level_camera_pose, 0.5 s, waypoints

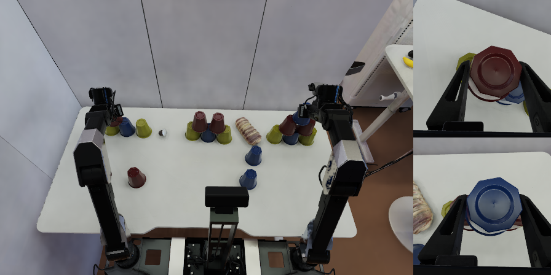R 406 748 632, 3 68 73, 100 0 -5, 53. L -387 820 668, -25 68 69, 94 0 34, 52. Camera 962, 2 83 55, 100 -2 0
R602687408503568573600500495053 L403705417475568569594500534052

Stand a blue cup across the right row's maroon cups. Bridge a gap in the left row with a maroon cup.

R602687408503569572600500496072 L403705417475568569594500534072
